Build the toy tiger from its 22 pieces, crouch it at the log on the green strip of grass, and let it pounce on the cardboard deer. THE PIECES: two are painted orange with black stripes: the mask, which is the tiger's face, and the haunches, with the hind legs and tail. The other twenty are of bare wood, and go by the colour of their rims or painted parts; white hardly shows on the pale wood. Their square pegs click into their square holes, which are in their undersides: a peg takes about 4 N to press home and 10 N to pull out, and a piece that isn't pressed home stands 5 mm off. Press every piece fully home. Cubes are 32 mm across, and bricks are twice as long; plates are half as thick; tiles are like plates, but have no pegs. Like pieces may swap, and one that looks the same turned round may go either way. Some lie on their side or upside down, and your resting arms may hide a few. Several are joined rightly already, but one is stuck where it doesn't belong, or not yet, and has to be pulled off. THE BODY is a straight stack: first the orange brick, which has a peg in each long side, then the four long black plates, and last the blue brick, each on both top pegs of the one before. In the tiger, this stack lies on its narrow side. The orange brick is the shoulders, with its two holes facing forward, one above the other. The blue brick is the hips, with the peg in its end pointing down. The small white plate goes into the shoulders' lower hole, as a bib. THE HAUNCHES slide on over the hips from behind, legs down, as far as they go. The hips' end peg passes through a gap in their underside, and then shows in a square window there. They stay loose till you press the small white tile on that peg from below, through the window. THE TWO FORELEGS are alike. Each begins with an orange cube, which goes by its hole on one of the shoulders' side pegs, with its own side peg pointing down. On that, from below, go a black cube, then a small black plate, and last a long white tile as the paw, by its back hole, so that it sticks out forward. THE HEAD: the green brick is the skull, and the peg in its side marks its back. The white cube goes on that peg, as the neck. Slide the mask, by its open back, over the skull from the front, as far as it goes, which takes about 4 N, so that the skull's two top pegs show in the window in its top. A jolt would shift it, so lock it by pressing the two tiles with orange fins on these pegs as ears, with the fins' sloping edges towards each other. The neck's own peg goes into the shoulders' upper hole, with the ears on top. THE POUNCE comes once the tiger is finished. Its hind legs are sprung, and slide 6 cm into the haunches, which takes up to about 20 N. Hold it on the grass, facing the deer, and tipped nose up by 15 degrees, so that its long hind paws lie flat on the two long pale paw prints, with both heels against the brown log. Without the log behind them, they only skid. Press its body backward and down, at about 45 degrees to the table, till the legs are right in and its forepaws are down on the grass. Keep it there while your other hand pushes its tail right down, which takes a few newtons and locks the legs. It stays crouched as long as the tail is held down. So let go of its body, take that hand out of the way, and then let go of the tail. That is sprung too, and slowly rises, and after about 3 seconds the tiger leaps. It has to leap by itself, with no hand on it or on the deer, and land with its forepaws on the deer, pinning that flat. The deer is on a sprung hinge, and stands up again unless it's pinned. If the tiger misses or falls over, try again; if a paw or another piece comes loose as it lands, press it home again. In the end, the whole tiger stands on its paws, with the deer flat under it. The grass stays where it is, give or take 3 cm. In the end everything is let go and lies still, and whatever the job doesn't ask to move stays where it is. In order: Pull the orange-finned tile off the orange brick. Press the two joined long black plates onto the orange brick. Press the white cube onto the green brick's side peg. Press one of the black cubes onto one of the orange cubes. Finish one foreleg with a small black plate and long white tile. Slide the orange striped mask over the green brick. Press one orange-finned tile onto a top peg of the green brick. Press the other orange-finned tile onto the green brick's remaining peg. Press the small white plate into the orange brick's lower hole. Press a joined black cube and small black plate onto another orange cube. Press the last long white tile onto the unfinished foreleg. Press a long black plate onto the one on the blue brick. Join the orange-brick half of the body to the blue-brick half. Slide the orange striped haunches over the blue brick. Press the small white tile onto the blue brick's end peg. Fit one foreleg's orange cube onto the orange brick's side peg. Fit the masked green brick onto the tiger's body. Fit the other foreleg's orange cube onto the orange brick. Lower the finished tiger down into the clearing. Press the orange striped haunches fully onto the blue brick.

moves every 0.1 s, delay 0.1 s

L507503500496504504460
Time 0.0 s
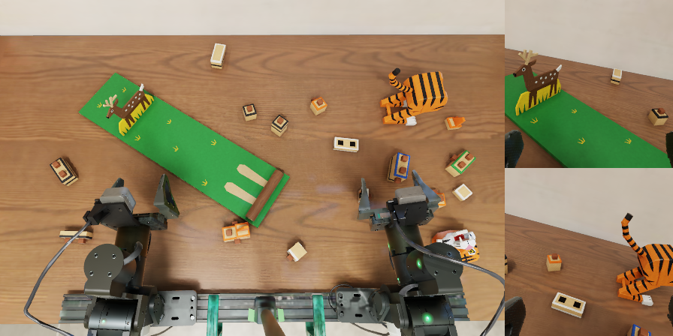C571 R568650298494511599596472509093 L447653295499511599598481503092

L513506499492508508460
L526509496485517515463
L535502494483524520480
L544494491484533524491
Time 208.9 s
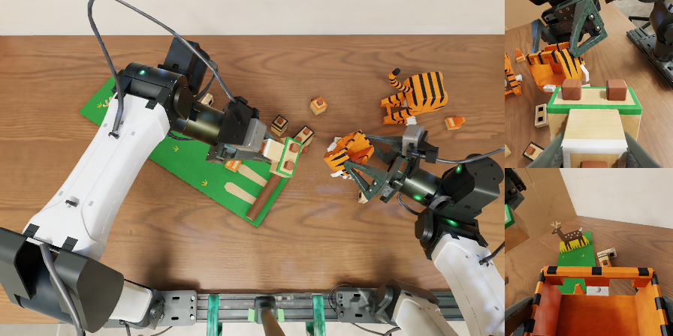C571 R545639305414508550551518584078 L510630301588542481471516406031

R464479469535480488490 L499486506502499496490
R469479479528486492490 L499486506503499496490
R471479488523491494490 L499486506502499496490
R478482496515497497490 L498486505502499496490
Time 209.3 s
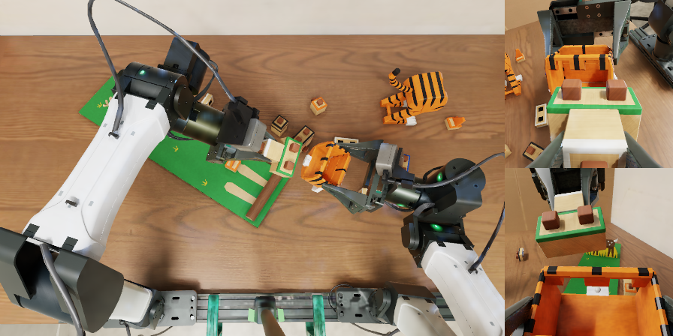C571 R532635296405505532531492595078 L510630301588542481471517406031

R484481503511502498490 L499486506502499496490
R493481508510505499490 L499486506502499496490
R499481509510505499490 L499486506502499496490
R502481508510505499490 L499486506502499496490
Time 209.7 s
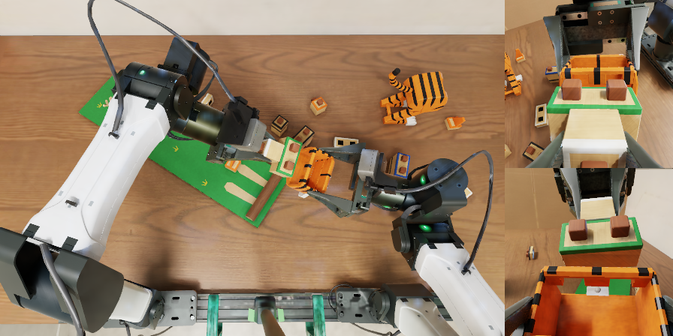C571 R527635295405505529529490595078 L510630301588542481471517406031

R502481507510504499490 L499486506502499496490
R502481506509503499490 L499486506502499496490
R501481506509503499490 L499489504502499496490
R501480506510503499490 L499493502
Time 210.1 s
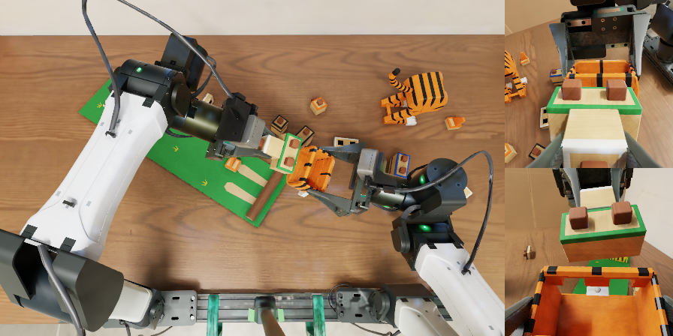C571 R527636296405506530530491595078 L510628302589541482472519406031

R502479506511503499490 L499496501
R502479506511503500490 L499497500
R502479506510503500490 L500498500
R502480506509503500490 L500498500
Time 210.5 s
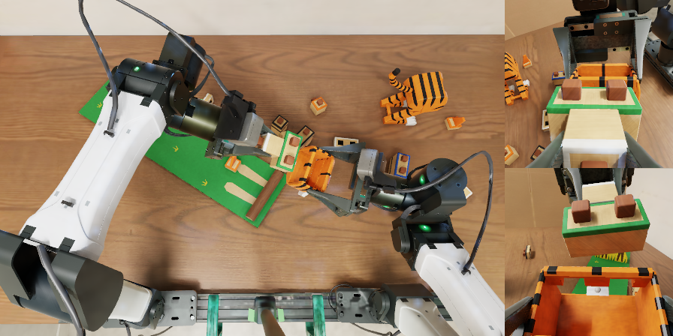C571 R527636296405506531530489595078 L510627302590540482473519406031

R502482506508503500490
R502482506508503500490
R502482506508503500490
R502482506508503500490
R502482506508503500490
R502483506507503500490
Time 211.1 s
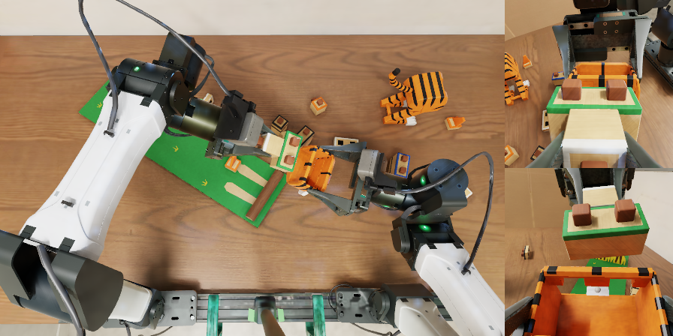C571 R527635296405505531530487594078 L510627302590539482473519406031

R501487504505502500490
R501492502503502500490
R501495502
R501495501
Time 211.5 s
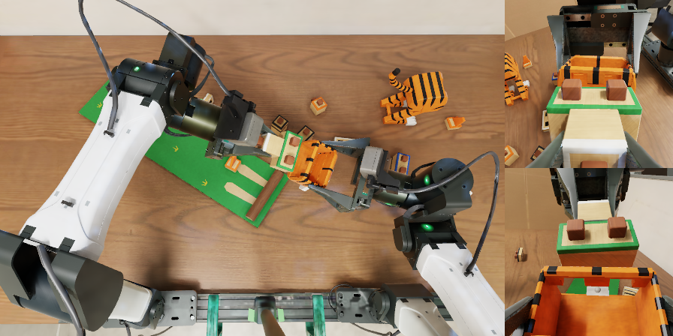C571 R528632297406503533532483593078 L510627302590539482473519406031

R501497501
R500496501
R500497501
R500497501
R500497501
R500497501
R500497501
R500497501
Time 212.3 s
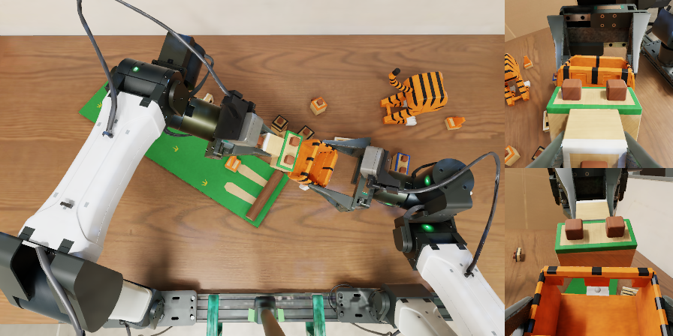C571 R528631297406503533532483593078 L510627302590539482473519406031

R500497501
R500497500
R499497499501499499490
R497497498502499498490
R495495497502498497490
R494494497504498497490
R494493499505499498490
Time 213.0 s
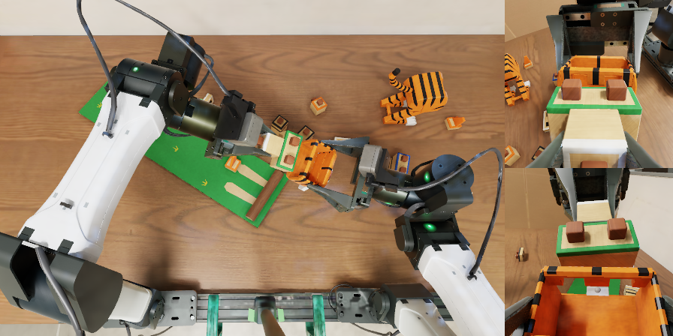C571 R527631297406505532531484594078 L510627302590539482473519406031

R493495500504499499490
R494498501
R495498502
R495498502
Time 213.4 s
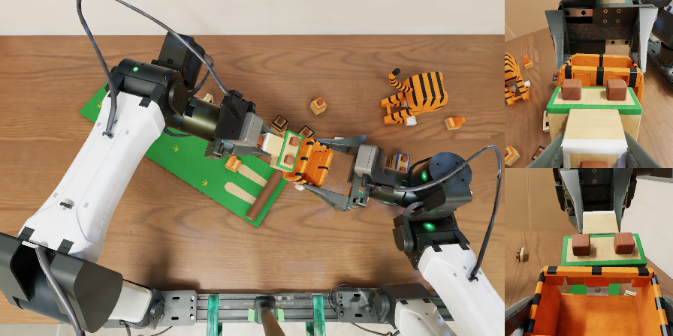C571 R525629296405505531530481594078 L510627302590539482473519406031

R494497501 L501501500
R495498501501500499490 L501502499499501501490
R497498501 L501503498
R497498500 L502502498
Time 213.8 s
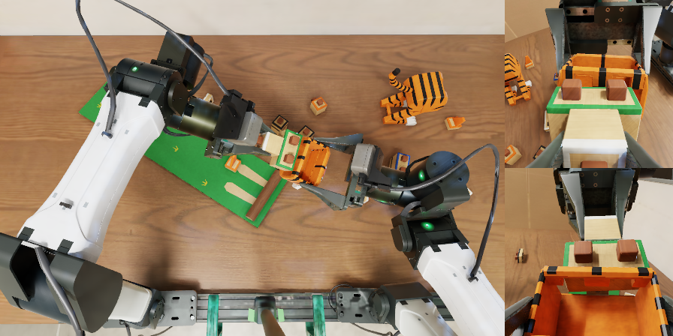C571 R523628297405505531530481593078 L509627302590539483473520406031

R498498500 L503502498
R498498500 L503502498
R498498500 L503502498
R498498500 L503502498
R498498499 L503502498
R498498500 L503502498
R498498500 L503502498
R498498500 L502502498
R498498500 L502502499
R498498500 L502502500
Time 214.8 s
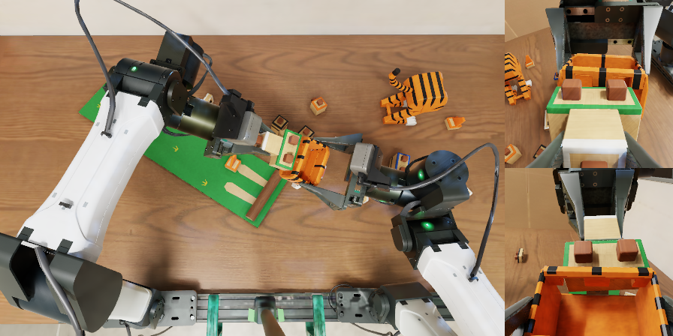C571 R523628297405506532530481593078 L509627303590539483474519406031

R498498500 L502502500
R499498500 L502502499
L502502499
L502502499
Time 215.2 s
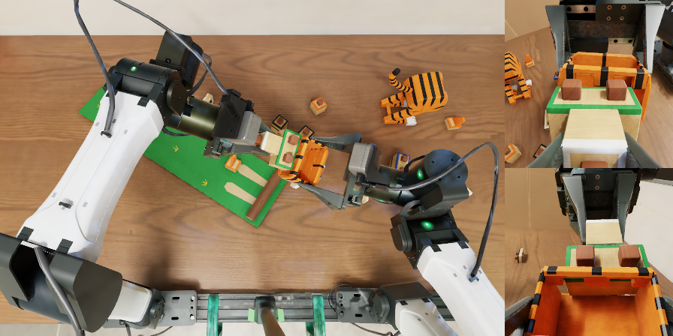C571 R523628297405505531529479593078 L509627303590539483474519405031

L502502499
L502502499
L502502499
L502502499
L502502499
L502502500
L502502500
L502501500
L502501500
L502501500
R499502496500496503490 L503502501
R498503492499492506490 L503503502501501500490
R499503497497495505490 L503506499
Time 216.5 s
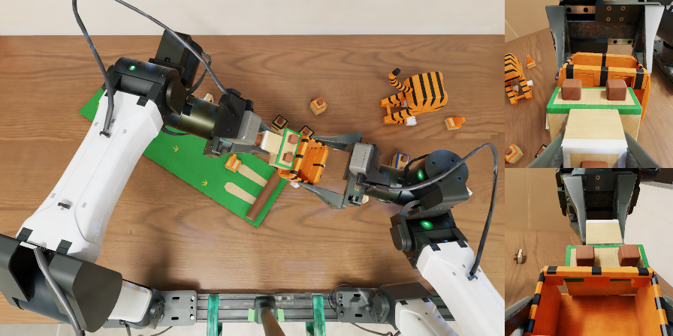C571 R523627297405503531529477593078 L509626303591539483474521406031

R501502502494498503490 L503510497498501502490
R503498508496502502490 L503513494496502503490
R505494514499504502490 L503515492495502504490
R504494512499504502490 L504514493495502503490
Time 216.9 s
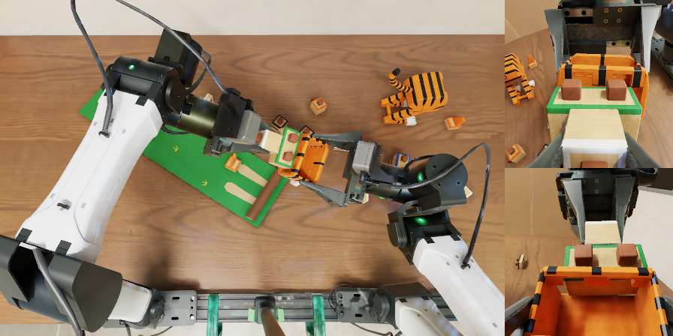C571 R523627298404500529529479594078 L509626303590540484474521406031

R504494510500503501490 L504513493495502503490
R504487507502503501490 L500522497494501506490
R505479506505504502490 L497532501493499509490
R504479506505503500490 L498532502494499509490
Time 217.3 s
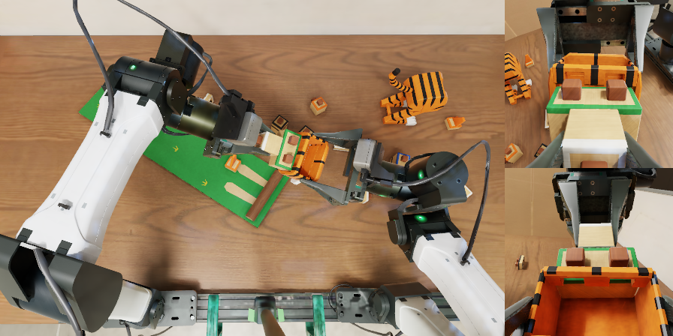C571 R523627298404500528528479594078 L509626302590540483473520406031

R503479506506503498490 L498530501494499509490
R502478505508502496490 L497530501494499509490
R502477505510501495490 L497529501495499509490
R500480503510499495490 L498525501496499507490
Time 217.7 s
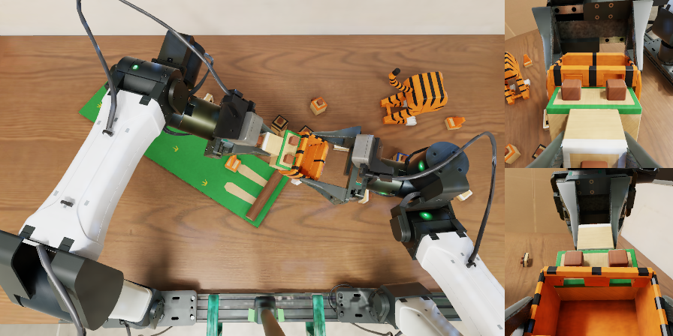C571 R523627298404505527526483595078 L509627302590540482473519406031

R498483500509498495490 L498520501497500506490
R493490497506496497490 L500511501499500503490
R488496493503495499490 L501501502501500500490
R487496495501496500490 L501502502
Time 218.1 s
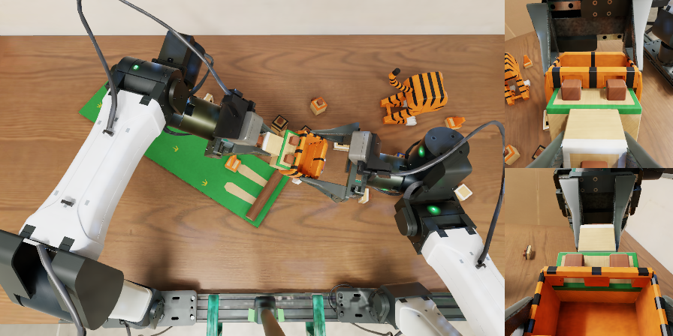C571 R521626298404509525523481595078 L510627302590540482473519406031

R487495497500497500490 L500502502
R486494498500497500490 L500502502
R485493498499497500490 L500502502
R485492497500496501490 L501502501
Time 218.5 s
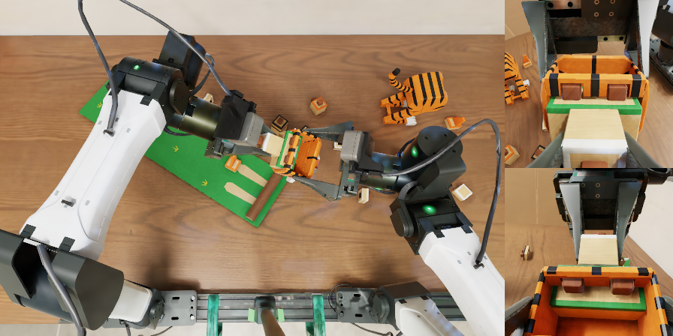C571 R519625299404510526523479595078 L510627302590540482472519406031

R485490496500495501490 L503503500499501500490
R486490494501494501490 L503504499
R488490493501494502490 L504505499
R489488491502493502490 L506508498498502501490
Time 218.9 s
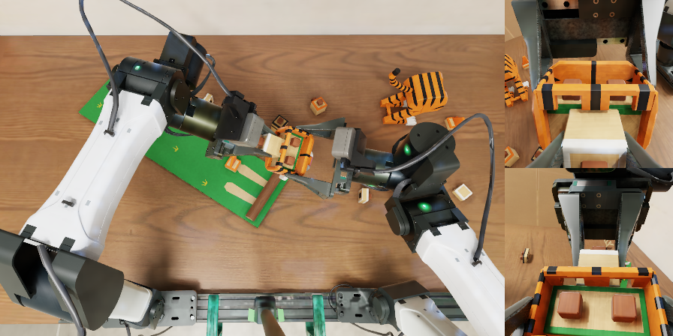C571 R516623299404510525522478595078 L510627302590540481472520406031

R487484488503491502490 L507511496497502502490
R484480484505489503490 L510513493496503502490
R482475481507488503490 L512515491495504502490
R483476481507487503490 L512515491495504502490
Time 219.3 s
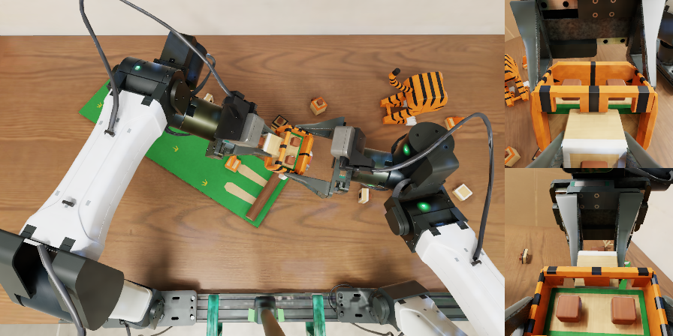C571 R516623300404510526523479595078 L510627302590540482472520406031

R483476481507487503490 L512515491495505502490
R487483485505490502490 L508511494497503502490
R491491491502493501490 L504506499498501501490
R494496494500495501490 L501503501499500500490
R496501496498497500490 L498501503500499500490
R496501497498497500490 L498500504
R496501497498497500490 L498500504
R496502497498497500490 L498500504
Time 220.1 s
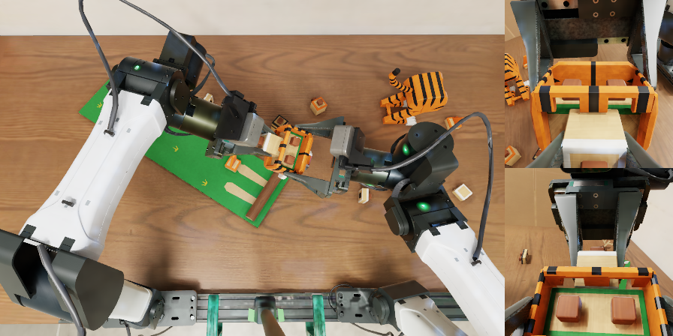C571 R515623300404510526524480595078 L510627302590540482472520406031

R496501497499497501490 L498500504
R496501497499497501490 L499499504
R496501497499497500490 L499500504
R496502497498497500490 L499500504
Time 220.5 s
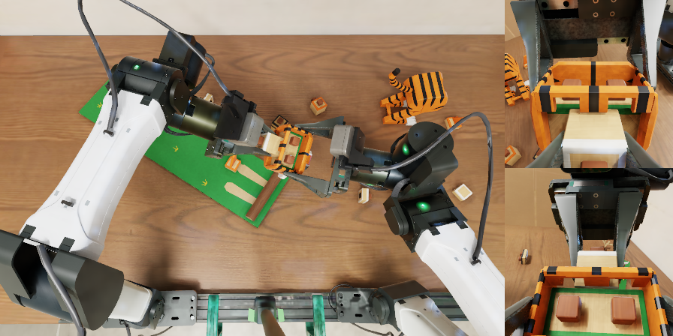C571 R515623300404510526524479595078 L510627302590540482472520406031

R497502497498497500490 L499500504
R496502496498497500490 L499500504
R496502497498497500490 L499500504
R497502497498497500490 L499500504
R496502497498497500490 L499500504
R496502497498497500490 L499500504
R496502496499497500490 L499500503
R496501496499497501490
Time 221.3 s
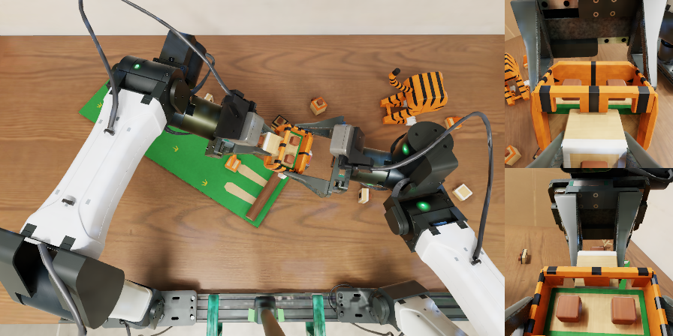C571 R515623300404510526524480595078 L510627303590540482472520406031

R496501496498497501490
R496502496498497500490
R496503495498497500490
R496502495498497500490
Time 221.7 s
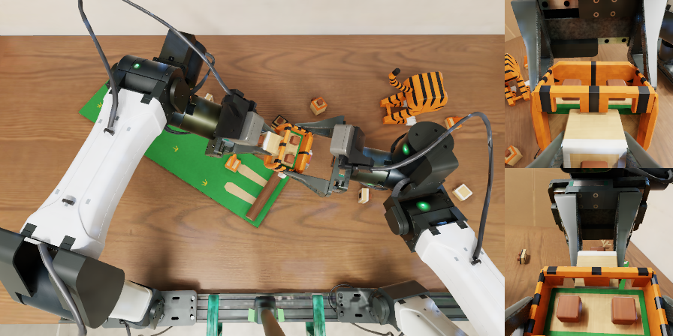C571 R515623300404510527524479595078 L510627303590540482472520406031

R496502495498496500490
R496502495498496501490
R496502495498496501490
R496502495498496501490
R496502495498496500490
R496502495498497500490
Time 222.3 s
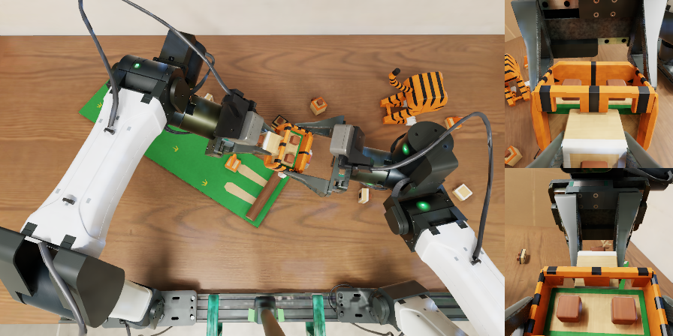C571 R515623300404510527524479595078 L510627303590540482472520406031

R496502495498497500490
R496502495498496501490
R496502495498496501515
R496502495498496500515
R496503495498497500513
R497503495497497500500
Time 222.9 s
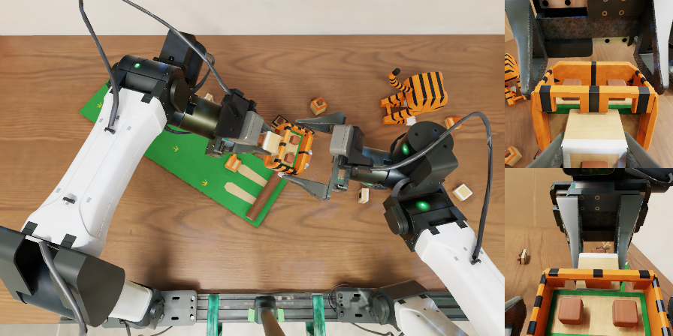C571 R515623300404510526524479595092 L510627303590540482472520406031

R497503496497497500500
R498502496498497501500
R498502496498497501500
R498503496498497500500
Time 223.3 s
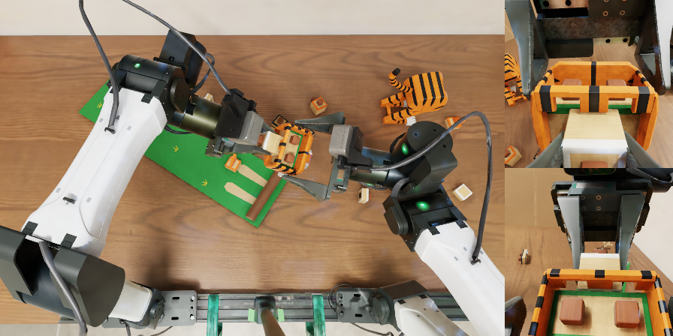C571 R515623300404510526523478595092 L510627303590540482472520406031

R508503494497497500500
R519502492497498500500
R525497498491499501500 L490504500500496501490
R526493503485500501500 L479508501499493502490
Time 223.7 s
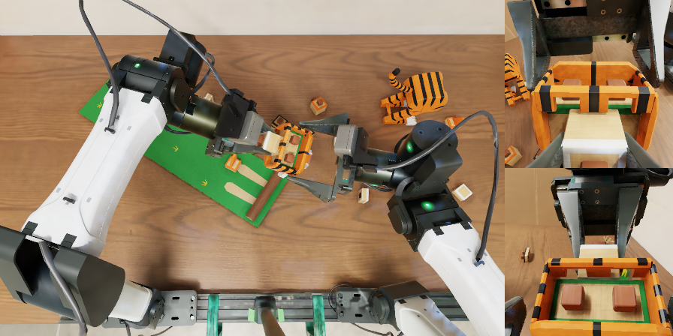C571 R518624300404511526524483596092 L510627303590540482472520406031

R509493520473503501500 L459517498497487505490
R492495534464506500500 L446520494497483507490
R480505544456510498460 L437525486497480508490
R475513547451514496460 L435529480497478508490
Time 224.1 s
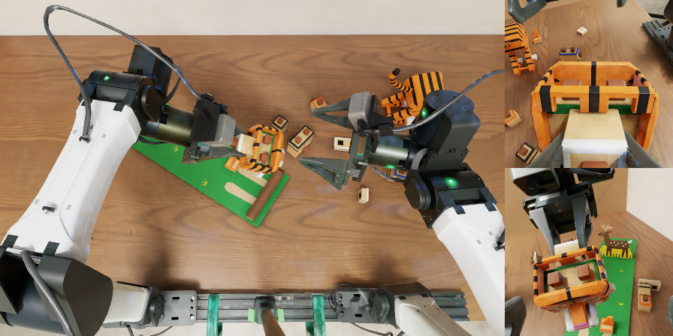C571 R521621307406521526529511595081 L496633304590544494487514402031

R473520545451518494463 L440533473496479508490
R472526543451521492481 L446535470495480508490
R471533538451524489492 L457533468495483507490
R471538535451525486500 L465532468495485507490
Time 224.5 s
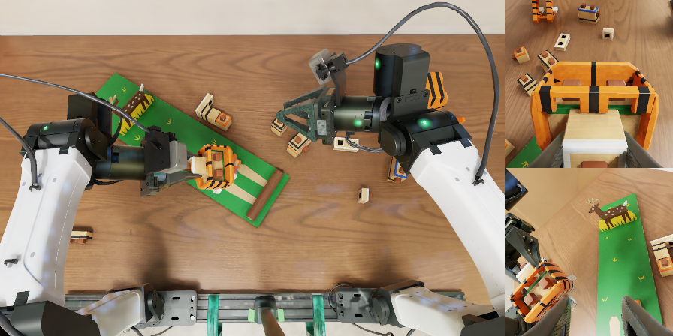C571 R511627321412542523544552573034 L475644296585551515513507401031

R471543529454527483500 L475528470496488506490
R472547525457529481500 L480525473496490504490
R474551517460531477500 L487520477496492503490
R475554512462532474500 L491517481497494502490
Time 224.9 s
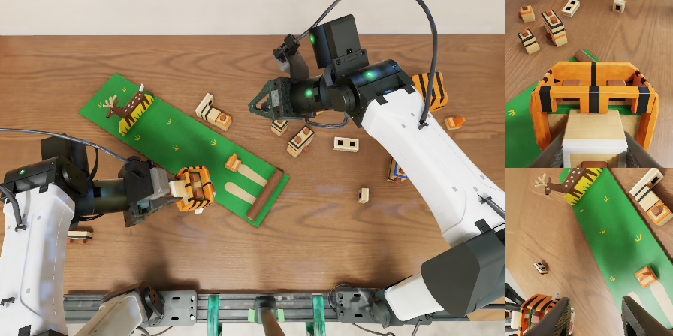C571 R501640328429569514569565530034 L465652288579556525528502404031

R479557505467534470500 L496511487499497502490
R481559500472535468500 L499507491
R487557494479535466500 L501504494
R492554492484534465500 L501504494
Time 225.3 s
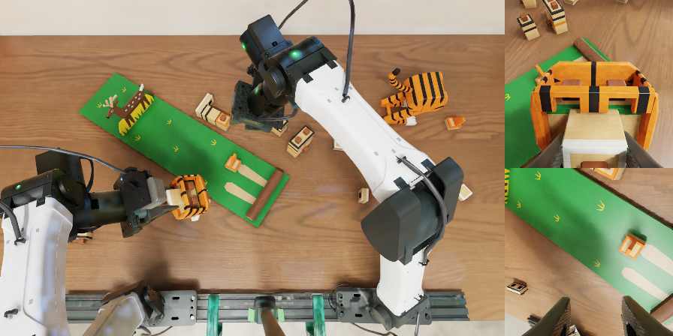C571 R493656326459591501590541488034 L463654285577558527532501405031

R498549490490530466500 L501503495
R501546491495527468500 L501503495
R503542496499521477500 L501503495
R504539500502515486500 L501503495
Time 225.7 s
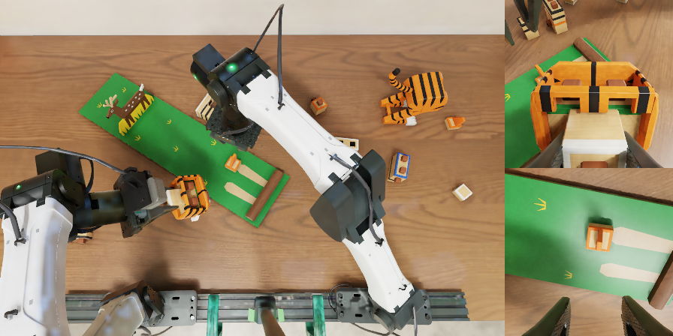C571 R490669320492599495593506463034 L463654285577558527532502405031

R506533502501510492500 L501503495
R510531497498507493500 L501503496
R509520496498505495500 L501502497
R508515495498503495500 L500501498
